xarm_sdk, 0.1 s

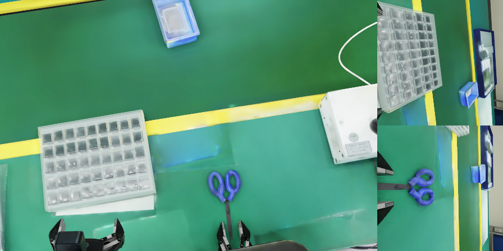R 199 -80 18, 90 -7 -43, -7 -100 1, 36. L 265 227 164, 82 -12 -56, -16 -99 -2, 107. Camera 149 36 1118, 28 -5 -96, -17 -99 0
right.set_servo_cartesian([198.9, -79.6, 17.5, 179.3, -64.8, -3.5])
right.set_gripper_position(286)
left.set_servo_cartesian([264.8, 227.2, 164.1, -177.6, -56.2, -11.2])
left.set_gripper_position(850)

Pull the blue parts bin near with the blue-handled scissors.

right.set_servo_cartesian([200.3, -78.4, 16.6, 179.4, -64.8, -3.7])
right.set_gripper_position(0)
